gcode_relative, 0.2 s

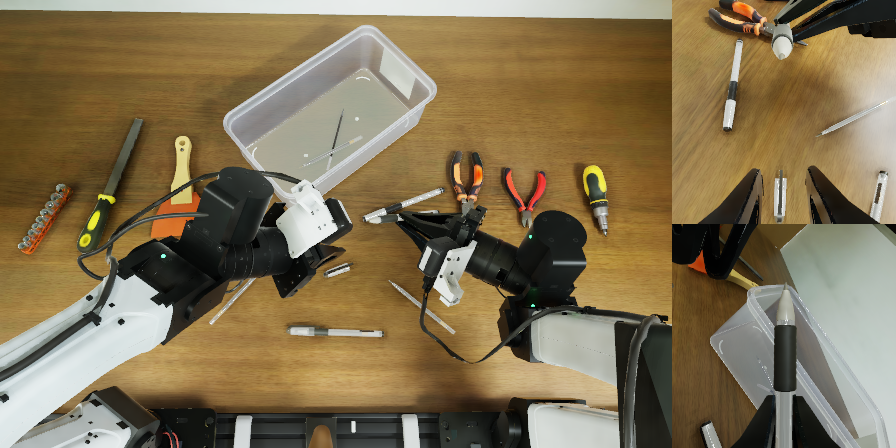R 276 -105 142, 50 86 -15, 63 -24 74, 10. L 241 -3 139, 29 -74 -61, -91 -42 7, 23. Camera 39 -1 747, 36 -1 -93, 1 -100 1

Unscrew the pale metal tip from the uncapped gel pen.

T1 G91 G1 X0.0 Y0.0 Z0.0 A0.0 B0.0 C0.0 S0.0
T2 G91 G1 X3.8 Y-9.7 Z16.2 A-3.0 B0.2 C1.0 S21.9
